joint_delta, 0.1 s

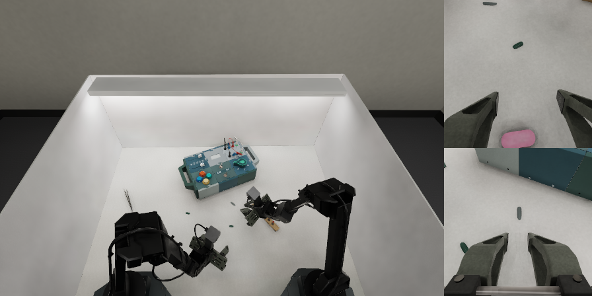R joints 17 24 49 -40 -31 14, 345 -95 46, 47 53 -71, 75 -66 -1, 23. L joints -72 18 62 -43 -40 8, 187 22 66, 59 -42 -69, -57 -82 2, 60. Camera -127 18 975, 67 -1 -74, -1 -100 1

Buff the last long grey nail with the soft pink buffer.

R549513444547554519501 L441515543431483460499
